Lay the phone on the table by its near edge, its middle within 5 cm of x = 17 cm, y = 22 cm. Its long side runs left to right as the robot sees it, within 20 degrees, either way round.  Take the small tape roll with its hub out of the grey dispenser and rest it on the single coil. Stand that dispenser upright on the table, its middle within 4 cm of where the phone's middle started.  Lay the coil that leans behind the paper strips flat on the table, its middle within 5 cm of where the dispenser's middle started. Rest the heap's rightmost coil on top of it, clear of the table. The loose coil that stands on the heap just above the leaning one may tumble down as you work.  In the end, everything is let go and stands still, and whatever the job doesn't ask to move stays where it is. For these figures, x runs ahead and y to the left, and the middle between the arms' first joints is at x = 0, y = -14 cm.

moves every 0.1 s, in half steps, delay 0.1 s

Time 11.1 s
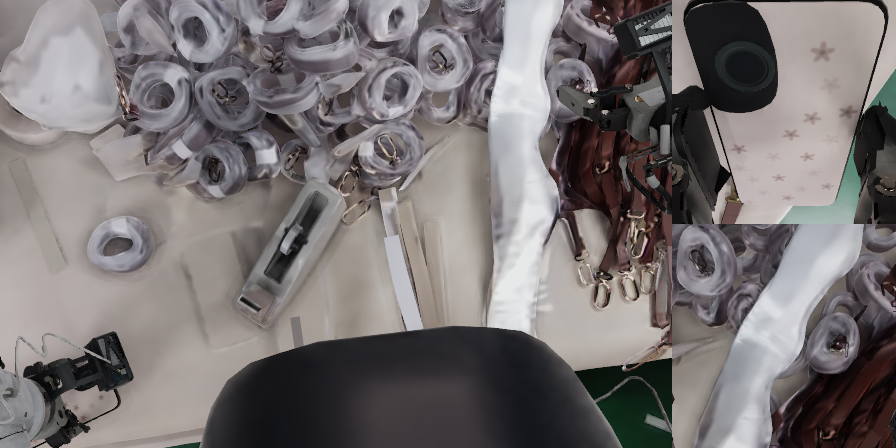C579 R578681333470560574593499538121e624680222 L407743237501600501542501409072e405601249

L502518496498506500490e491520505
L502520498500506500490
L502520498500506500490
L504516498500506500490
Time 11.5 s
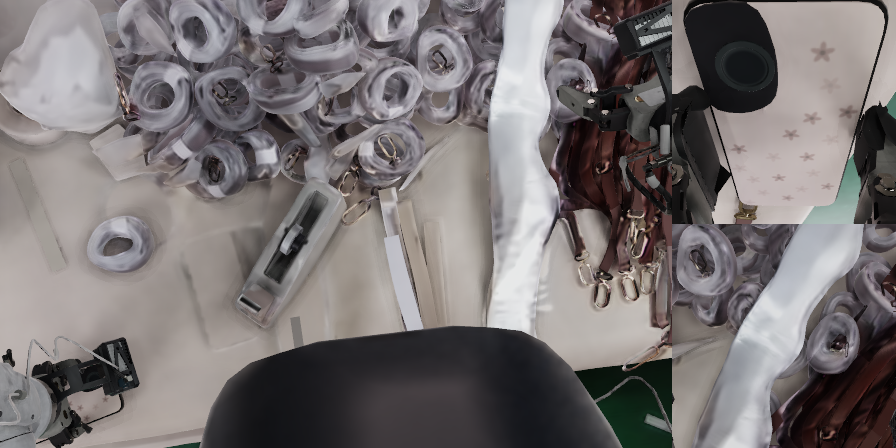C579 R578681333470560574593499538121e624680222 L407747237500600501536501407072e405605251

L504514498
L502514498498504500490
L502514498
L502514500500504500490
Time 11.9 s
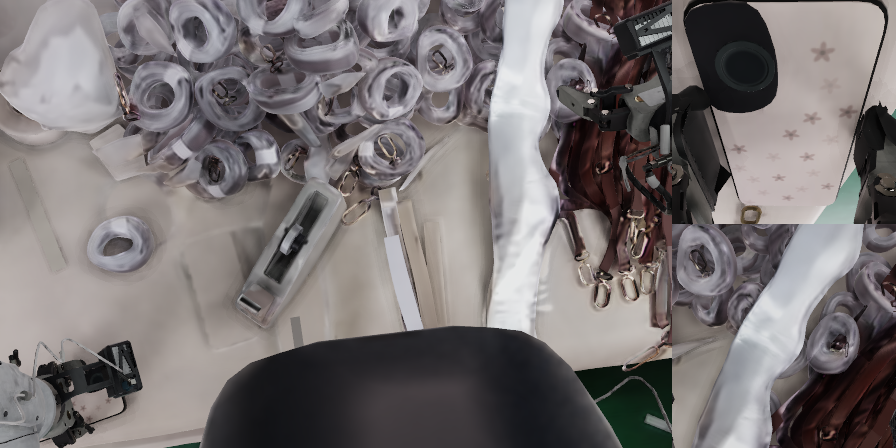C579 R578681333470560574593499538121e624680222 L407749237501600501534500406072e405608252

L504508498500504500526
L502502498500502500526
L504500500500500500523
L504500498500500500506
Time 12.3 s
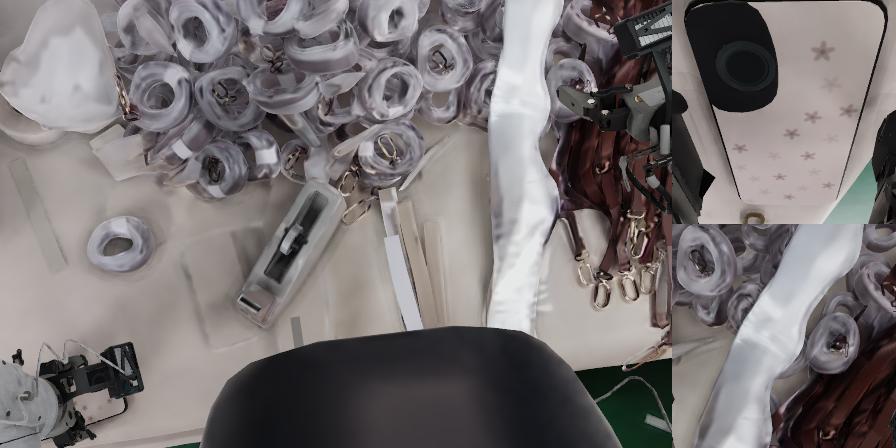C579 R578681333470560574593499538121e624680222 L407750237500600501532501405094e405610253

hold
hold
hold
hold
